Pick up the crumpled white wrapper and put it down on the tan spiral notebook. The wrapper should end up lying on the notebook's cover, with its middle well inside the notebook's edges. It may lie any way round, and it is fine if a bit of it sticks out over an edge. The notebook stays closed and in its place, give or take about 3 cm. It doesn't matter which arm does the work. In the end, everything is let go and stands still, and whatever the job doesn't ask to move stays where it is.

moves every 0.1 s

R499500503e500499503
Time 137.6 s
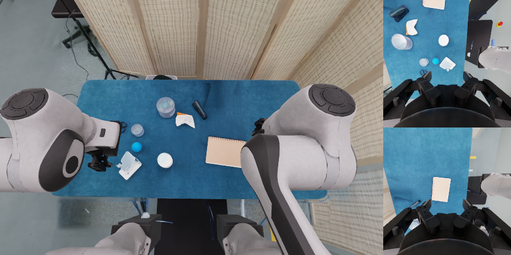C569 R557643291499600502501502400085e562562172 L435645287499600500500500400085e437563168

R497500510500501499500e500495511
R493501521500502499500e501489524
R488503532499503498500e501485538
R483506540499504497500e500483548
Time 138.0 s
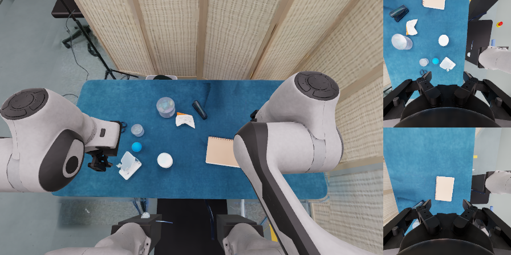C569 R553644301501600502498502400085e561558182 L435645287499600500500500400085e437563168

R477509547499505497500e498485556
R471515551500505497500e496488562
R467521554500505498500e494493568
R460529555500505498500e491499571
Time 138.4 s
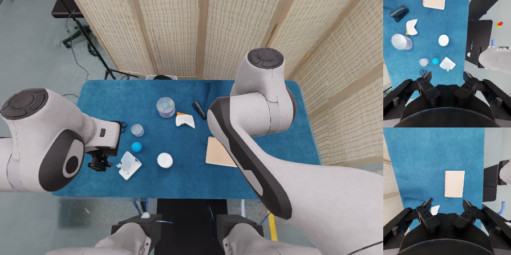C569 R539652322504600502491503400085e559554208 L435645287499600500500500400085e437563168

R455535554499504499500e488506573
R451541551500504500500e485513572
R449545545500505501500e483519567
R449548538500505501500e482524561
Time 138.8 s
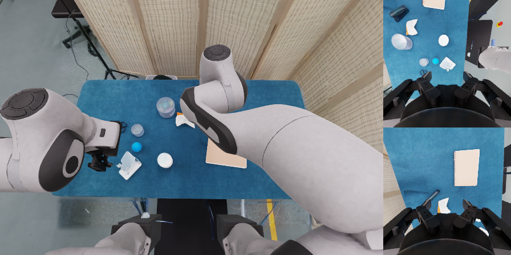C569 R517670341503600502484502401085e552560236 L435645287499600500500500400085e437563168

R450550531499505501500e481528556
R454549525499504501500e481529548
R461544519499504501500e484528539
R467535513500504502500e487524529
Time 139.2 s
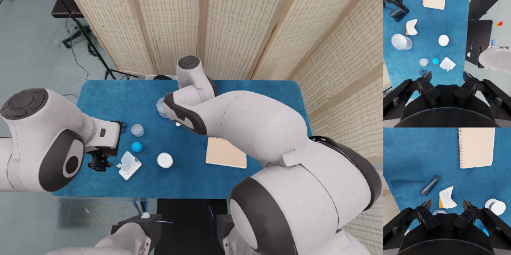C569 R500689349501600500479500402085e545570254 L435645287499600500500500400085e437563168

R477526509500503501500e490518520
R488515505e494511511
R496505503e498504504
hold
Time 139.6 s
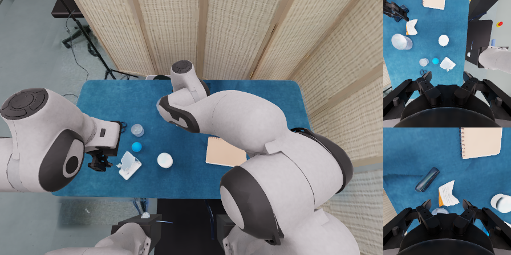C569 R493696351500600500476500403085e542576260 L435645287499600500500500400085e437563168

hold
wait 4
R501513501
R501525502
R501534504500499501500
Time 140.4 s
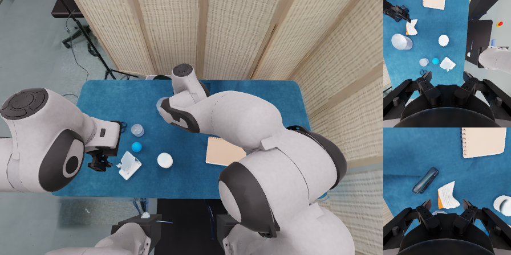C569 R494701351501600499476500403085e541577262 L435645287499600500500500400085e437563168

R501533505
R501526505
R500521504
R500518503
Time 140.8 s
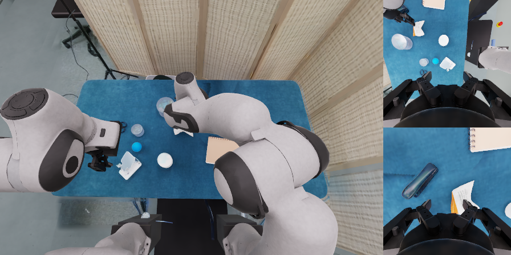C569 R494714352500600499477499403085e540584267 L435645287499600500500500400085e437563168

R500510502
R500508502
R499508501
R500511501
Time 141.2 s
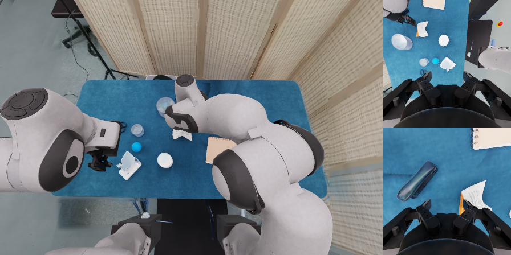C569 R494717352500600499477499403085e540586269 L435645287499600500500500400085e437563168

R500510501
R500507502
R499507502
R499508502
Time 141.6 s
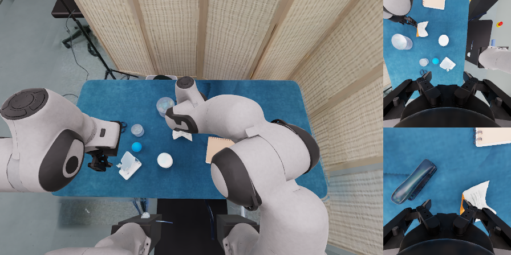C569 R494720352500600499477499403085e539587270 L435645287499600500500500400085e437563168

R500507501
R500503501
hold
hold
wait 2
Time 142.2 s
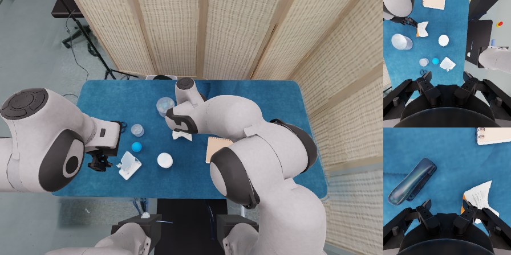C569 R494721353500600499477499403085e539588270 L435645287499600500500500400085e437563168

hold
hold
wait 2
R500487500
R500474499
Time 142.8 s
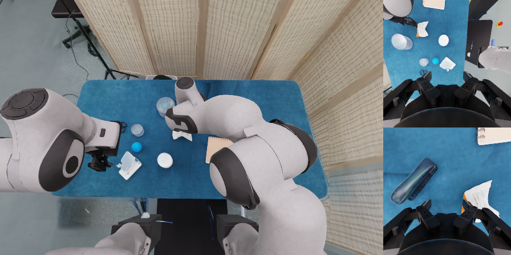C569 R494719353500600500477500403085e539587269 L435645287499600500500500400085e437563168

R499466492
R498470485
R497487475
R497498470
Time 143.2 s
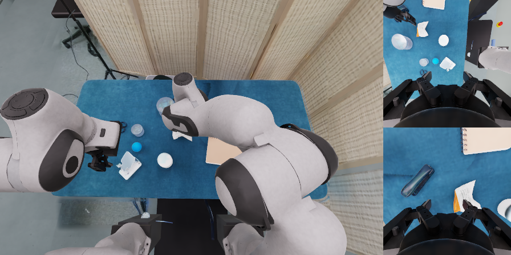C569 R493709346500600499477499403085e540579263 L435645287499600500500500400085e437563168

R495502466501501500500
R495500468
R498498481
R500508491
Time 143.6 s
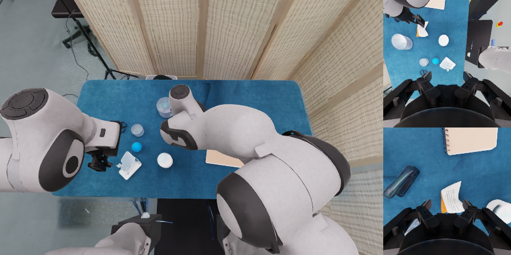C569 R491710336500600500476500403085e540575258 L435645287499600500500500400085e437563168

R501516496
R499520493
R499514496
R500509499
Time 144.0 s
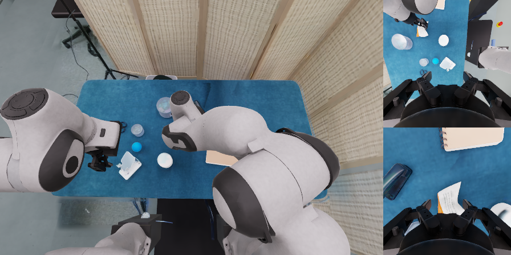C569 R491717334500600500476500403085e538578260 L435645287499600500500500400085e437563168

R501508501
R501509500
R500507500
R500506500
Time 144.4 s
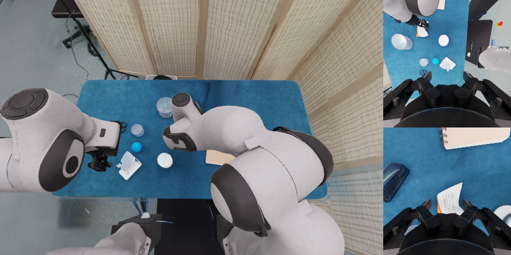C569 R491720334500600500476500403085e538579262 L435645287499600500500500400085e437563168

R500507501
R500506501
R500503500
hold
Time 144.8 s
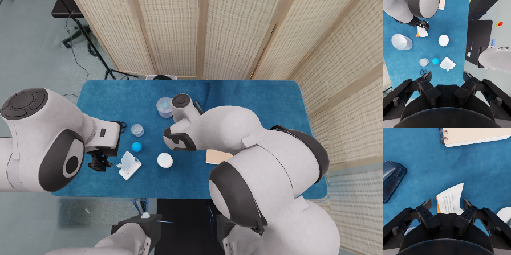C569 R491722334500600500476500403085e537580263 L435645287499600500500500400085e437563168

hold
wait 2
R501498500500500500460
R501497499500500500460
R500497499500500500460
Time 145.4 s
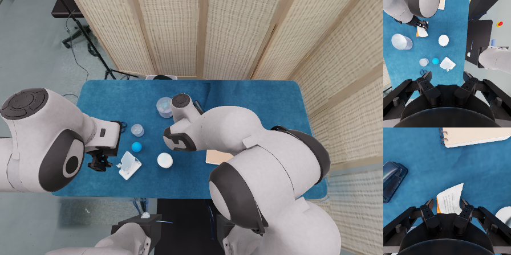C569 R491721334500600501476501403068e537580263 L435645287499600500500500400085e437563168

R500498499500500500460
R500500500499500500460
R500500499499500500460
R499501500500500500460
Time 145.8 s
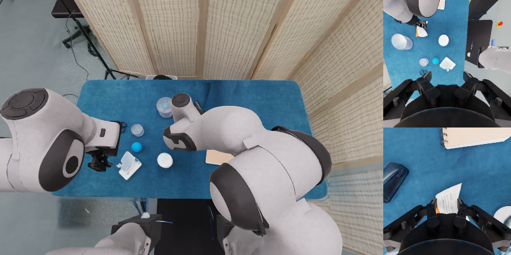C569 R491721334500600500476500403051e538580262 L435645287499600500500500400085e437563168

R499501500500500500460
R499495500500500500460
R500489500
R500475500
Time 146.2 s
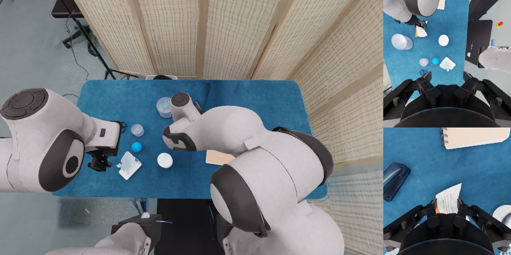C569 R491718335500600501476501403051e538578261 L435645287499600500500500400085e437563168

R501465499
R501476498
R501494498
R500506499
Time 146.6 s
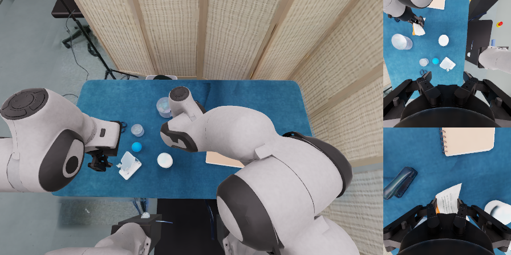C569 R491711334501600500476500403051e540574257 L435645287499600500500500400085e437563168

R500502501
R500497501
R500498500
hold
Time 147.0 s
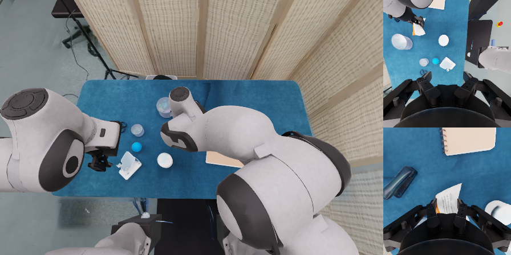C569 R491711334500600500476500403051e540574257 L435645287499600500500500400085e437563168

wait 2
R508491496
R516482492
R526480487
R528487485
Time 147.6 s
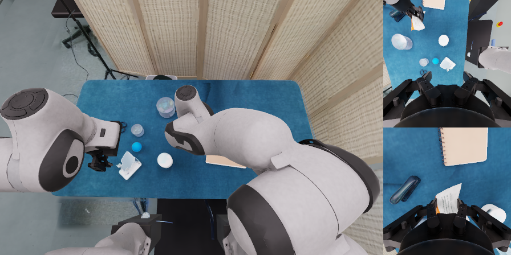C569 R499705331501600500476500403051e544569252 L435645287499600500500500400085e437563168

R528496484
R528497486
R528496485
R529496485
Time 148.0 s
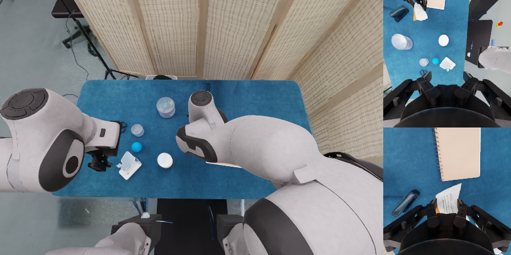C569 R511703325501600500476500403051e548564246 L435645287499600500500500400085e437563168

R528498485
R529499486
R528499486
R529500486500500501490
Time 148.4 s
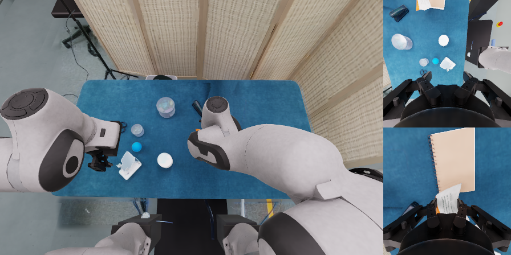C569 R523703319500600500476500403051e552561240 L435645287499600500500500400085e437563168

R528500486
R529501486
R528502485
R528503485
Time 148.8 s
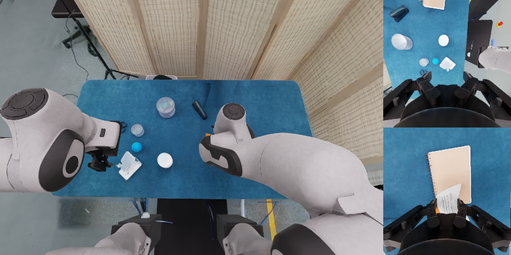C569 R536704314500600500476500403051e555559236 L435645287499600500500500400085e437563168

R528506486
R528508487
R515505493
R511507495
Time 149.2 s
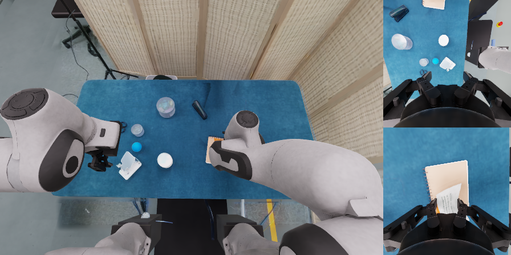C569 R545707309500600500476500403051e557559235 L435645287499600500500500400085e437563168

R510510495
R515514493
R509508497
R501506500
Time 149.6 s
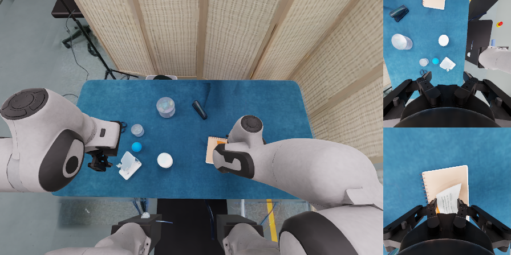C569 R549711307500600500476500403051e558560238 L435645287499600500500500400085e437563168

R499508501
R501511500
R502510501
R501506501
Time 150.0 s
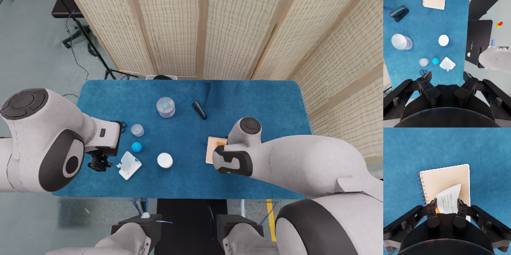C569 R549715307499600500476500403051e558561241 L435645287499600500500500400085e437563168

R500506501
R501508501
R501507501
R501503501
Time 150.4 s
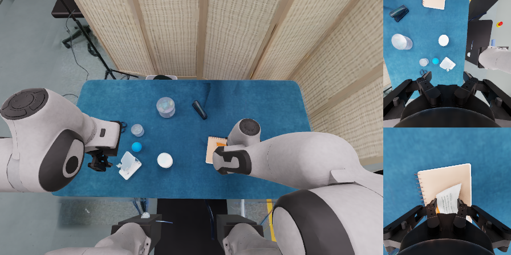C569 R550718307499600500476500403051e558562244 L435645287499600500500500400085e437563168

hold
hold
hold
R500499501500500500534
R500499500500500500534
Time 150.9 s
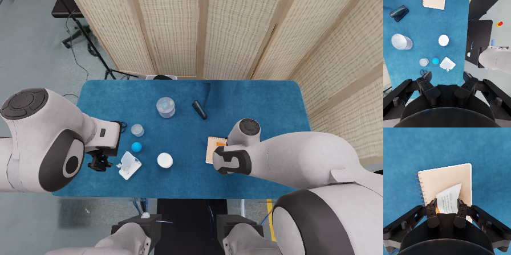C569 R550718307500600500476500403051e558562244 L435645287499600500500500400085e437563168

R500498500500500500534
R500497500500500500527
R500489500500500500518
R500482499499500500509
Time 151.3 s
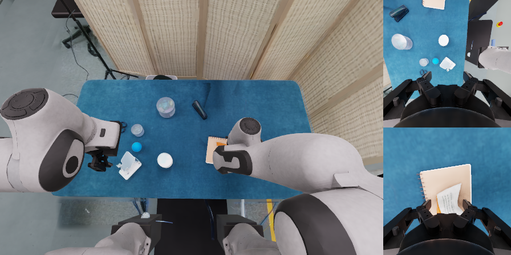C569 R550715308500600500476500403085e558561241 L435645287499600500500500400085e437563168

R499469498
R499461499
R500457499
R501459498
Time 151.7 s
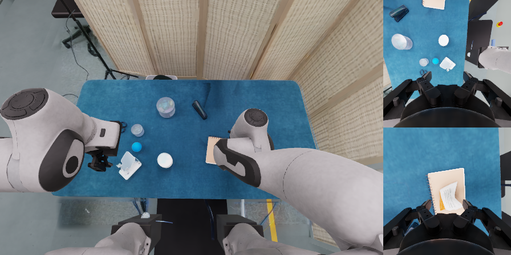C569 R550698308500600500476500403085e558556226 L435645287499600500500500400085e437563168

R500478498
R500495499
R499505500
R500503501
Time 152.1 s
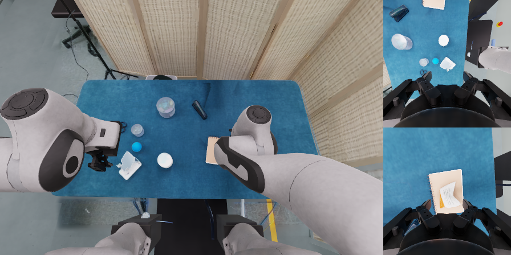C569 R550695307500600499476499403085e559555221 L435645287499600500500500400085e437563168

hold
hold
hold
hold
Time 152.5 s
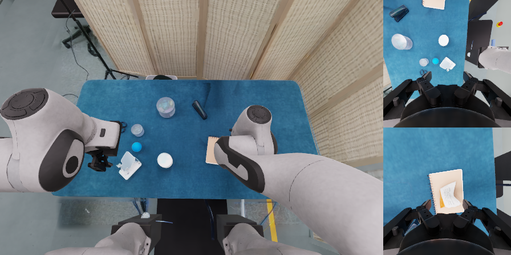C569 R550695307500600499476499403085e559555221 L435645287499600500500500400085e437563168

hold
hold
hold
hold
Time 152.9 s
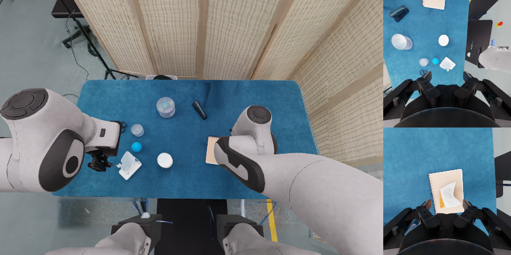C569 R550695307500600499476499403085e559555221 L435645287499600500500500400085e437563168

hold
hold
hold
hold
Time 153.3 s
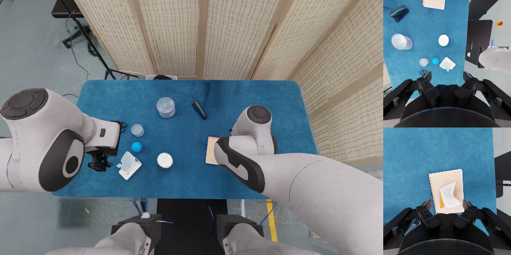C569 R550695307500600499476499403085e559555221 L435645287499600500500500400085e437563168

hold
hold
hold
